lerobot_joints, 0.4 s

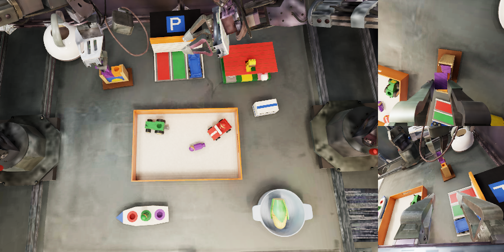R joints -45 13 26 96 45 -101, 236 -15 164, -8 92 -39, 94 -6 -35, 40. L joints 47 6 19 -9 73 40, 221 220 109, -21 -6 -98, 96 18 -21, 19. Camera -108 -17 725, 22 1 -98, -4 -100 -2
{"right_j1.pos": -44.7, "right_j2.pos": 13.4, "right_j3.pos": 25.6, "right_j4.pos": 96.1, "right_j5.pos": 45.0, "right_j6.pos": -101.0, "right_grip.pos": 63, "left_j1.pos": 46.9, "left_j2.pos": 5.7, "left_j3.pos": 18.8, "left_j4.pos": -8.9, "left_j5.pos": 73.4, "left_j6.pos": 40.3, "left_grip.pos": 30}

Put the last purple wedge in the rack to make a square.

{"right_j1.pos": -45.4, "right_j2.pos": 13.9, "right_j3.pos": 26.2, "right_j4.pos": 97.3, "right_j5.pos": 46.2, "right_j6.pos": -102.5, "right_grip.pos": 64, "left_j1.pos": 47.7, "left_j2.pos": 6.2, "left_j3.pos": 17.8, "left_j4.pos": -9.5, "left_j5.pos": 75.5, "left_j6.pos": 43.7, "left_grip.pos": 10}
